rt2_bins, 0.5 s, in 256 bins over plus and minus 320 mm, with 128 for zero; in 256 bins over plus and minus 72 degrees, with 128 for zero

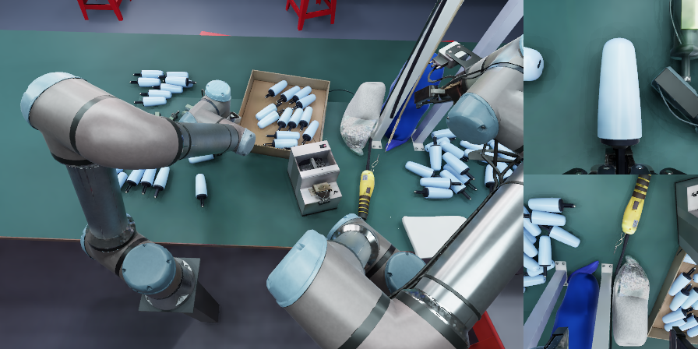R 378 -379 429, 48 0 -88, -2 100 -1, 88. L 491 223 24, -4 11 -99, 94 34 0, 10. Camera -169 36 988, 50 1 -86, 4 -100 0

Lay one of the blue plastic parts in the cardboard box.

0 128 128 128 128 128 128 0 128 128 143 128 128 128 255
